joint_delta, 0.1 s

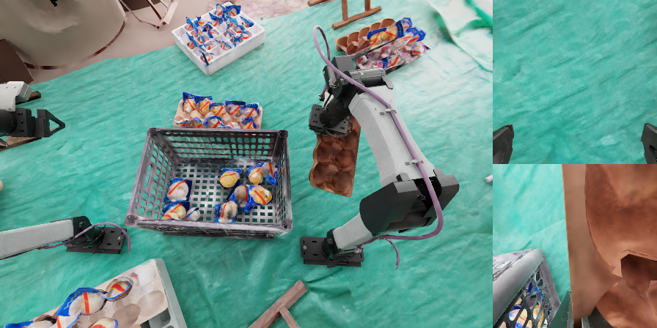R joints 10 98 96 -79 -2 22, 337 -331 215, 15 6 -99, -19 -98 -9, 3. L joints 13 74 91 -79 6 10, 272 443 310, 48 0 -88, 1 -100 1, 90. Camera -21 -138 788, 38 4 -92, 5 -100 -2

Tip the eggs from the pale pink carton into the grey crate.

R491540472539551469497
